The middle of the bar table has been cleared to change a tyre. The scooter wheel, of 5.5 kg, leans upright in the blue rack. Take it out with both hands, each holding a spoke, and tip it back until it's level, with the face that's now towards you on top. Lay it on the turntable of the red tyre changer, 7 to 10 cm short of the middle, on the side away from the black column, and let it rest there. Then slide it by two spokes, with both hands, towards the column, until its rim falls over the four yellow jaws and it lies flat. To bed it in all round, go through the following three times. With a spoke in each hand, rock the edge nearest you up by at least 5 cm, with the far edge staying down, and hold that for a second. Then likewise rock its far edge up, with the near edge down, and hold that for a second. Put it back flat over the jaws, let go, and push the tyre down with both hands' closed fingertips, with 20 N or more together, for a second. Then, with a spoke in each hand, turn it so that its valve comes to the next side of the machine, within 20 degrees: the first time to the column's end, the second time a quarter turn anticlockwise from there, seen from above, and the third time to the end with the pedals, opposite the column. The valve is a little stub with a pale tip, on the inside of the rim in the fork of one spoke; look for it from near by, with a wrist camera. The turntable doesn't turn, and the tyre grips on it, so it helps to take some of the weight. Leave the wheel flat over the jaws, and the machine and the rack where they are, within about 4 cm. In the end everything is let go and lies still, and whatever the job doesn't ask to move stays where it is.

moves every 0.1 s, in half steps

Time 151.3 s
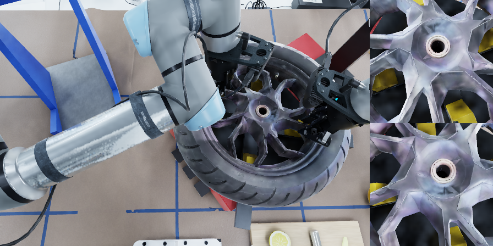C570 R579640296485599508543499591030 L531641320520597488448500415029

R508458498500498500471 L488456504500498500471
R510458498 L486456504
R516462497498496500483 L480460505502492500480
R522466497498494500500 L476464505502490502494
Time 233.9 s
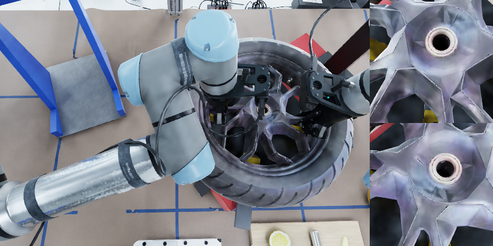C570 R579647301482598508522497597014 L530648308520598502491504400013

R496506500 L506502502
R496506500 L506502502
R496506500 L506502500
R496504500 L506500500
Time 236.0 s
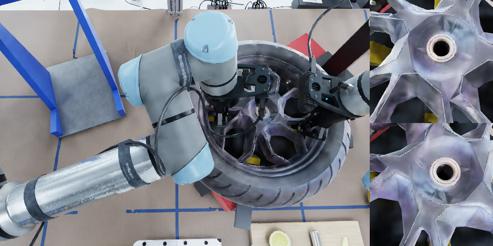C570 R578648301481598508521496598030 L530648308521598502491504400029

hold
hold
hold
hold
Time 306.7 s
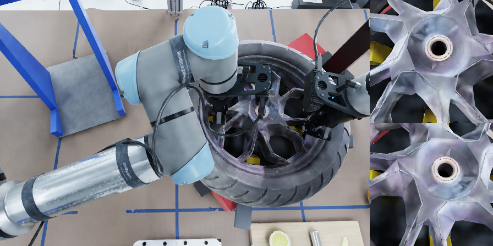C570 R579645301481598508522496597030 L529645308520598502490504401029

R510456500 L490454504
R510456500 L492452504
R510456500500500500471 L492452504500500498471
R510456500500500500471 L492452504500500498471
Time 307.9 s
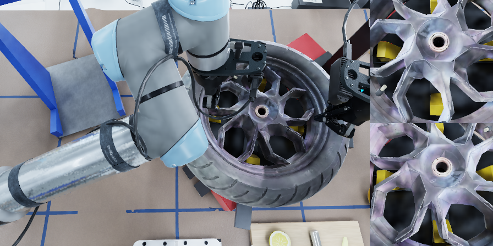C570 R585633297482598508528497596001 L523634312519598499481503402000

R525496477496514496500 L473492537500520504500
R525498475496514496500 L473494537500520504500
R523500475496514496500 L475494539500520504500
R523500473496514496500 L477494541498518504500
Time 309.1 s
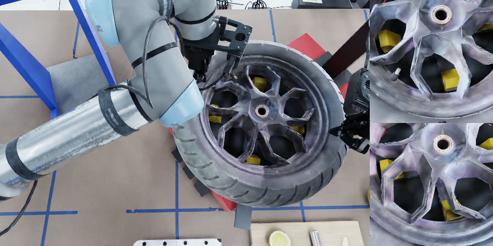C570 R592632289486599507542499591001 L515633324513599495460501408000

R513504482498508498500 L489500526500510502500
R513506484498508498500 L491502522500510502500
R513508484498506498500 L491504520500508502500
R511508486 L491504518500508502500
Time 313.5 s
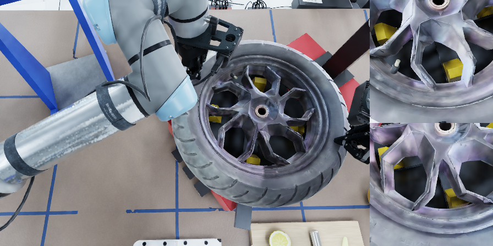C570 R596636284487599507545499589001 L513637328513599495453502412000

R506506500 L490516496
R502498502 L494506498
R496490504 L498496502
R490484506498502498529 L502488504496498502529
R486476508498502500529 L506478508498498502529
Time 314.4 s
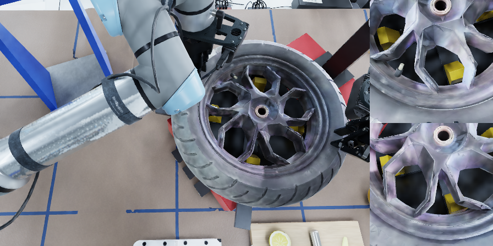C570 R592633286487599507548500588029 L515634329512599493452500412029

R464496503502512502500 L540490511498516498500
R464500501502512502500 L544494508498518496500
R464502501502514504500 L544496506500520496500
R464504501502514504500 L546498504498520496500
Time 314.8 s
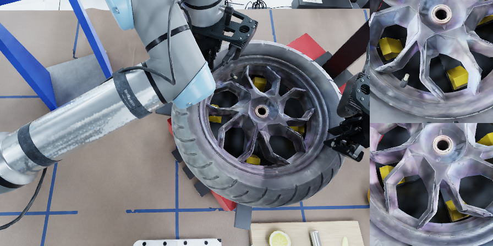C570 R588633286487599508552500585029 L519634330512599492446500416029

R462504503502514504500 L548500500498520496500
R462504503502514504500 L548502498498520496500
R462506505502514504500 L548502496498522496500
R462506507502514502500 L548502494498522496500
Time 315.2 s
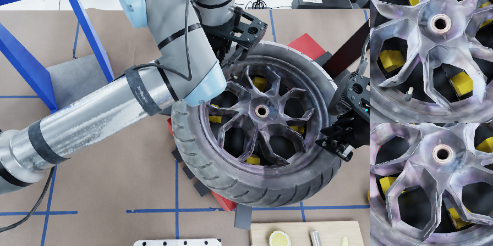C570 R584633286486598510557500582029 L525634330513599490439500421029

R462508507502514502500 L548502492498522496500
R462508509502516502500 L548502492498522496500
R464510509502516502500 L546504490498522496500
R464512511502516504500 L546506488498522496500
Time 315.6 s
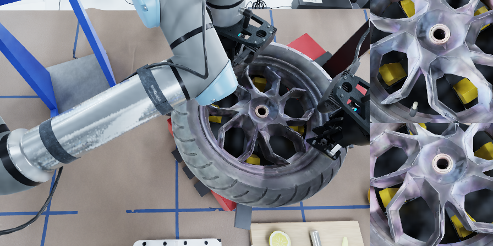C570 R579634287485598512562500579029 L530635329513598488432500427029

R466516511502514504500 L542510487498520498500
R468520513502512504500 L540514487498520498500
R472528511502510502500 L534522487498516498500
R478532511502508502500 L528526487498512498500
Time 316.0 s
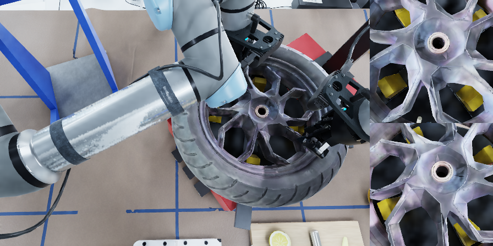C570 R575636288484598513566500575029 L534637328513598486426500432029

R484528509 L520522491498508498500
R490528506 L516524491
R492528506 L512524494
R494528506 L510522494
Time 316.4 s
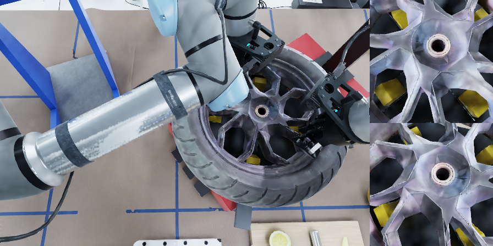C570 R574639289484598514567500574029 L536641326513598485425500434029

R496528504 L508522496
R496528504 L506522496
R498526504 L506522498
R498524504 L504520498
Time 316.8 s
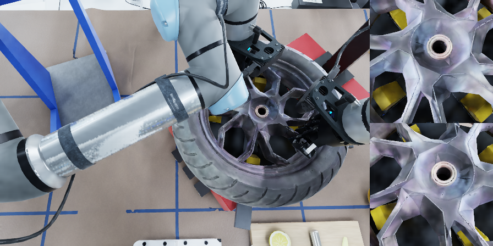C570 R573642289484598514567500574029 L537643326514598485424500435029

R498522504 L502520498
R498520504 L502520498
R498520504 L500518498
R498518504 L500518498
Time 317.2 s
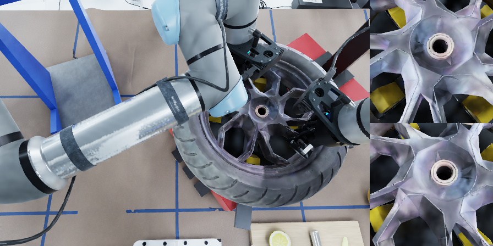C570 R573645290484598514567500574029 L537645326514598485424500435029

R500516502 L500516498
R500514502 L500514498
R500512502 L500512498
R500512502 L500510498
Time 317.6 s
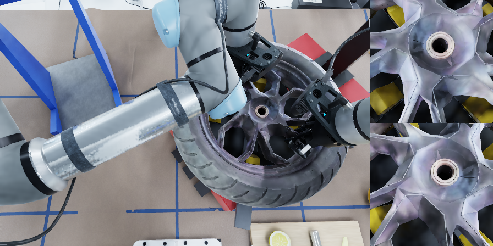C570 R573646290484598514567500574029 L537647325514598485424500435029

R500512502 L500510500
R500510502 L500510500
R500510502 L500510500
R500510502 L500510500
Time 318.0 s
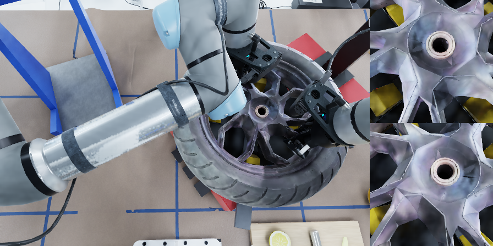C570 R573647290484598514567500574029 L538648325514598485424500435029

R500510502 L500510500
R500510502 L500510500
R500510502 L500510498
R500510502 L500510498
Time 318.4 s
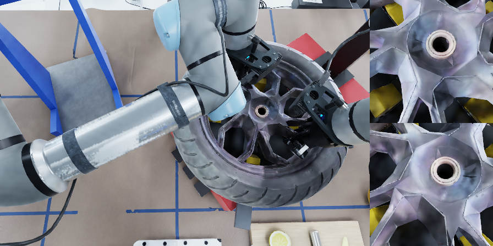C570 R572648290484598514567500574029 L538649325514598485424500435029

R500510502 L500510498
R500510502 L500508500
R500508502 L500506500
R500506502 L500504500
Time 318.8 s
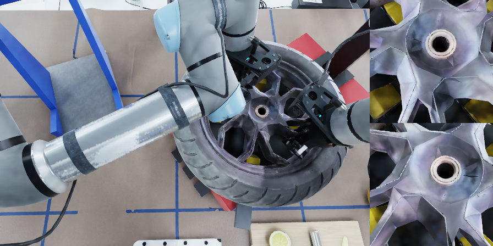C570 R572649290484598514567500574029 L538650325514598485424500435029

R500504502
hold
hold
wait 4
R500502500500500500495 L502500500500500500495
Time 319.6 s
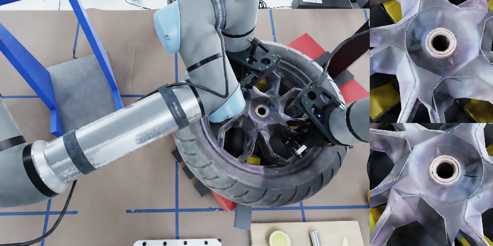C570 R572650290484598514567500574029 L538650325513598485424500435029

R502504500500500500495 L502502500500500500495
R502504500500500500495 L504504500500500500495
R502506500500500500490 L504504498500500500490
R502506500500500498495 L504504498500500500494
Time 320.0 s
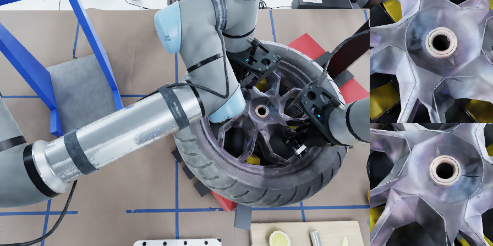C570 R572650291484598514567500574024 L538651325513598485424500434024

R502504500498500498493 L502502500500500500493
R502502500498500500493 L502498500500500500493
R500500500498500500493 L502496500500500500492
R500498500500500500494 L502496500500500500494
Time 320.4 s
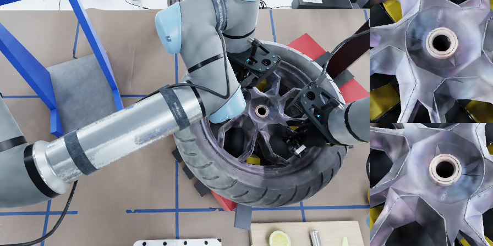C570 R572650291485598514567500574018 L538651325513598484425500434019

L500498500500500500495
hold
hold
hold
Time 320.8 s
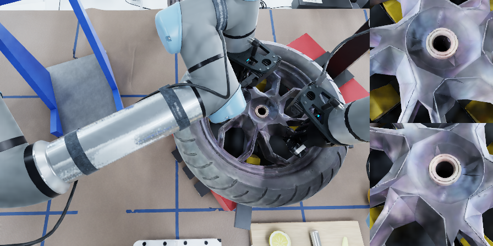C570 R572650291485598514567500574014 L538651325513598484425500434014

R500500500500500500486 L500498500500500500486
R500500500500500500486 L500498500500500500486
R500500500500500500486 L500498500500500500486
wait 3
R500498502 L502496500
R498496502 L502492500
R498496502 L504490502
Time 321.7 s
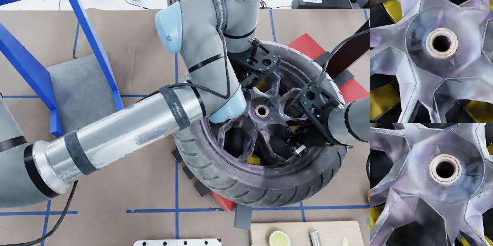C570 R572650290485598514567500574014 L538651325513598484425500434013

R498494502 L506488502
R496492502 L508486504
R496490502 L508482504
R496488502 L510480504
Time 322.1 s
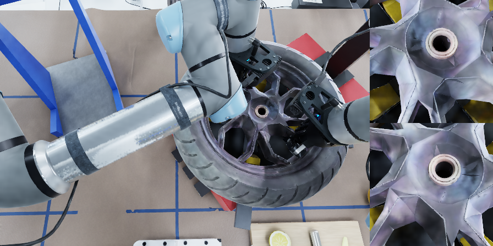C570 R572650291485598514568500574014 L538651324512598484425499434013

R496486502 L508480504
R494484502 L508478506
R494482502 L508476506
R494482502 L508474506
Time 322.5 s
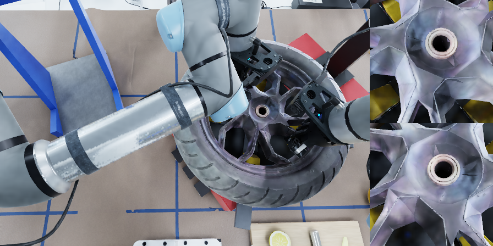C570 R573649291486598514568500574014 L538650324512598484425498434013

R494480502 L508472504
R494480502500496502490 L508470504502498498490
R494478502 L506470502
R496478504500494502490 L506470502502496498490
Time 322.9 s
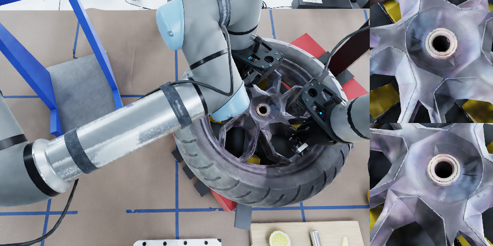C570 R573648291486598513567500574014 L538648324512598484425498434013

R498476504502492502490 L504470500502494498490
R498478508502488502490 L502474498502490496490
R500500500500500500490 L500500500500500500490
L500500500
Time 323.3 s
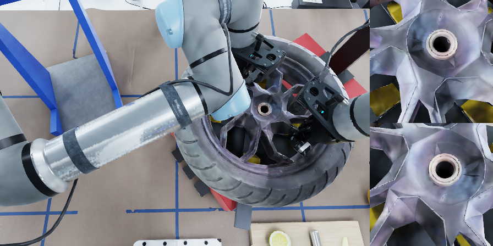C570 R573647291486598513565500576014 L538646324512598485426499433013

R494506492 L506504506
R488512486 L512506514
R481516481 L519508521
R475518477 L525508529
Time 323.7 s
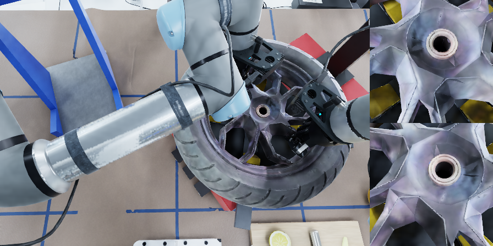C570 R573648290486598513566499575014 L538648324511598483426497433013

R473518475 L531510537
R469520471 L531508539
R461524465 L531508539
R459524459 L523504531
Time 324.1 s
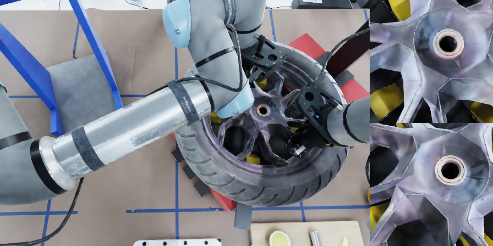C570 R572649290487598514567498574014 L540650326511598483426497433014

R461522461 L529510537
R465522465 L538516547
R467520467496496502490 L538514547
R459526461 L534512545
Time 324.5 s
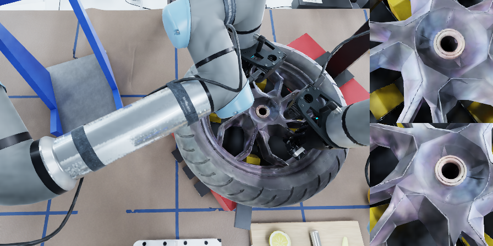C570 R572649289487598515567498574014 L540650326511598483426496433015

R459526461496496502490 L534512545
R459526461496496502490 L531510541506500496484
R459524461494496504490 L534510543506500496486
R459524461496496504490 L532510543506500496486
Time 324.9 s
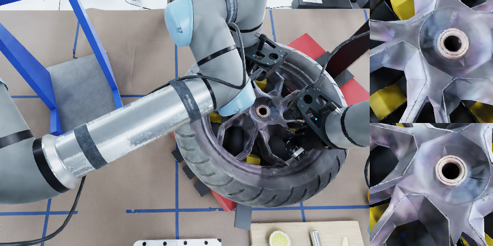C570 R572650289488598516568497574014 L540650326511598482426496433021

R459524461494496504490 L527510539506500496480
R459524461494496504490 L527510541506500496481
R459522463494496504490 L532510543506500496486
R459522461494496504490 L530510543506500496483
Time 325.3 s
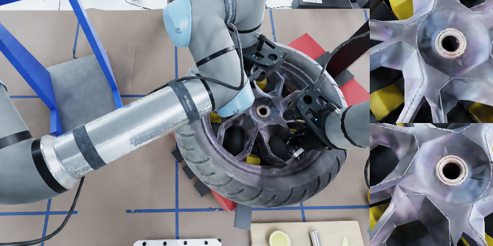C570 R572650289488598516568496574014 L540650326511598482426496433014

R459522463494496504490 L530510543506500498486
R461520463492496504490 L532510543506500498486
R461520461492496504490 L529510541508500498483
R461520461492496504490 L532510543508500496486
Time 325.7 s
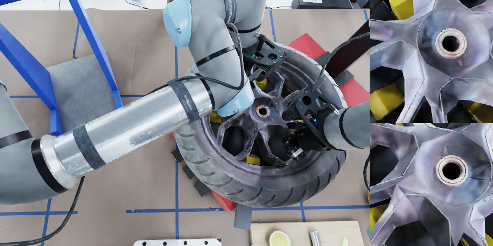C570 R572650289488598516568496573014 L540650326511598481426495432016

R461520463492496504490 L532510543508500496486
R461520461492496504490 L529510541508502496483
R461518463492496504490 L532510543508502496485
R461520463494496504490 L532510545508500496486
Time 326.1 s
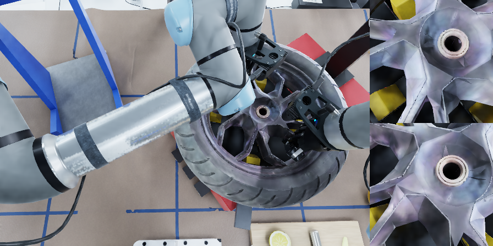C570 R572650289488598516568496573014 L540650326511598481427495432018

R461518463494496504490 L528510543508502496482
R461520463494494504490 L530510543508502496484
R461520465494496504490 L530510545508500496486
R461518465492494506490 L528510543510502496483
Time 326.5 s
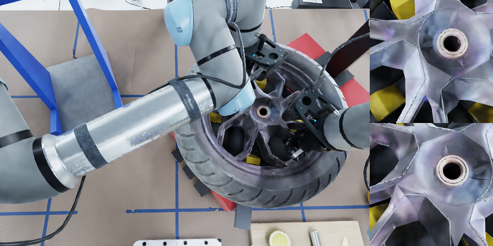C570 R572650289488598516568496573014 L540650326511598481426495432016

R461518465492494506490 L528510545510502496485
R461518467494496504490 L530510545508500496485
R461518465494494504490 L528508543510500498482
R459518465494494504490 L528508543508500498486
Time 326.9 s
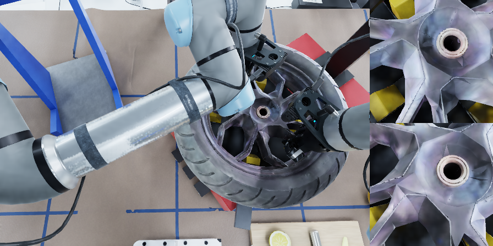C570 R572650289489598516568496573015 L540650326511598481426495432016

R463516467492494506490 L530508545508500496485
R461518465492494506490 L528508543510502496483
R461518467494496506490 L528508545508500496485
R461518467494496506490 L525508541508502496483
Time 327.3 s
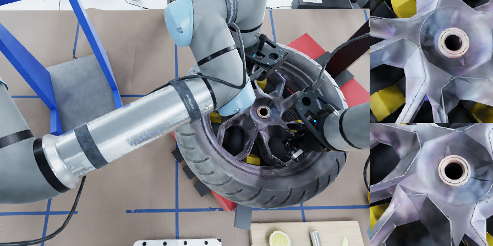C570 R572650289488598516568496574015 L540651326511598481427495432016

R461518467494496506490 L526508543508502498485
R463516467494496504490 L528508543508500498485
R463516467494496504490 L525506541508502498484
R463516467492496504490 L528506543508502498485
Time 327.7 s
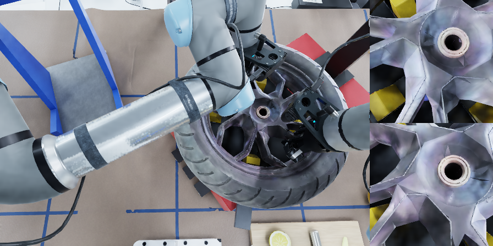C570 R571651289488598516568496573015 L540651326511598481427495432015

R463516467492496504490 L528508543508502496485
R463516467492496504490 L527506541510502496485
R463516467492494504490 L528506543508502496490
R465516469494494504490 L528506543508502496490
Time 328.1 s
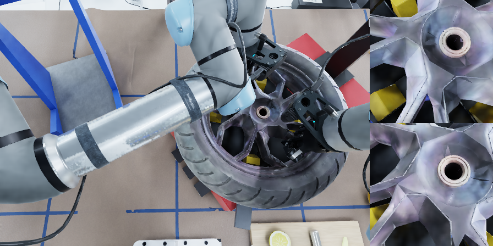C570 R571651289488598516568496573015 L540651326511597480427494432017

R465516469494494504490 L528506543510502496483
R465516469494494504490 L528506543510502496485
R465516469494496504490 L530506545510502496485
R465516469494496504490 L528504543510502496483
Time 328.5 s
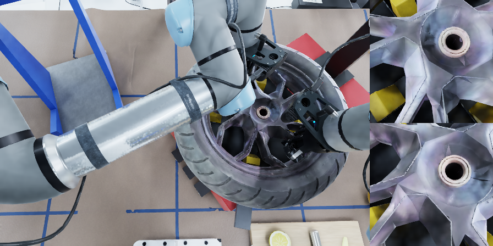C570 R571651288488598516568496573015 L540651326511598481427495432016

R463516469494496504490 L528506543510502496485
R465514471492496506490 L530506545510502496485
R465514469492496506490 L528504543512502496482
R465514469492494506490 L528504545510502496485
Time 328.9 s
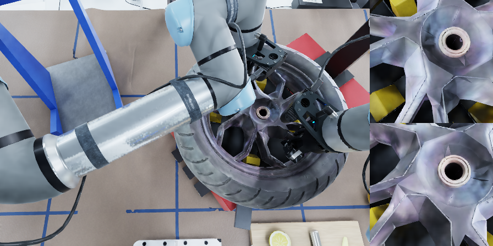C570 R571651288488598516568496573015 L540651326510597480427494432017

R465514471494494504490 L530506545510502496485
R465514469492494504490 L528504543512502496483
R465514469494494504490 L528504543510502496485
R467514471492494506490 L530506545510502496485
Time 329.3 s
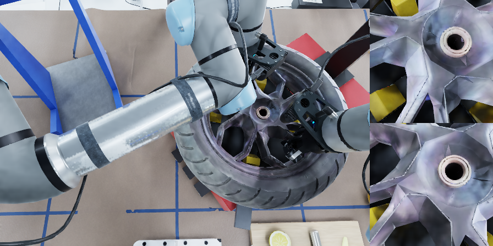C570 R571651288489598516568496573015 L540651326510597480427494432017

R465514469492494506490 L528504543512502494482
R465514469492494506490 L528504543510502494485
R465514471492494506490 L528504543510502494485
R465514471492496504490 L528504543512502496483
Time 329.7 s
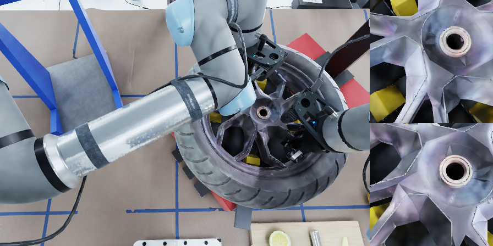C570 R571651288488598516568497574015 L540651326511598480427494432017

R465514473494496504490 L528504543510502496485
R467514473494496504490 L525504541510502496482
R465514473494496504490 L525504541510502496483
R467514473494496504490 L528504543508502496485
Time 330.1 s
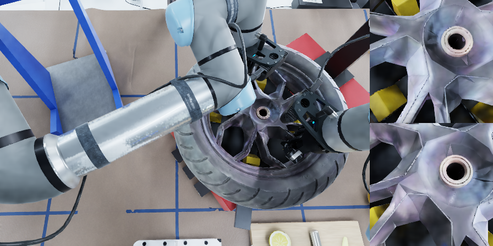C570 R571651288488598515567497574015 L541651326511598481427495432018

R467514473494496504490 L525504541510502496481
R467514473494496504490 L525504541508502496483
R469512473494496504490 L528504543508502496485
R467512473494496504490 L525504541508502496483
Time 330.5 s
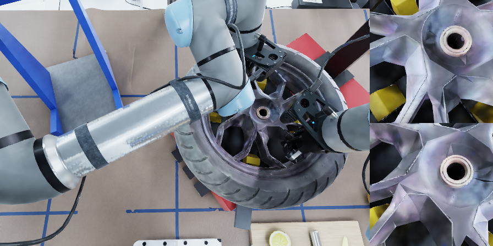C570 R571651288488598516567497574015 L540651326511598481427495432016

R469512473494496504490 L527504541508502496485
R471512475494496504490 L530504543508502496485
R469512475496496504490 L527502541508502496484
R471512475496496504490 L527502541508502496490
